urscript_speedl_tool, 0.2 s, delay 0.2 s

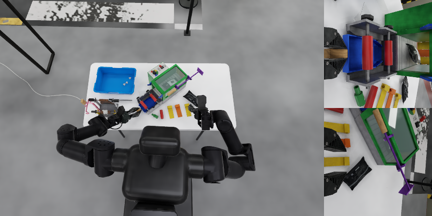R 216 1066 425, -9 77 64, 99 1 14, 41. L -186 1266 464, 66 53 54, 63 0 -78, 18. Camera 1294, 0 93 36, 100 0 0

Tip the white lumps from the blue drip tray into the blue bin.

speedl(in_tool([0.000, 0.000, 0.000, 0.00, 0.00, 0.00]), a=5) # right
rq_move(160) # right
speedl(in_tool([0.006, 0.002, 0.019, 0.00, 0.00, 0.00]), a=5) # left
rq_move(255) # left
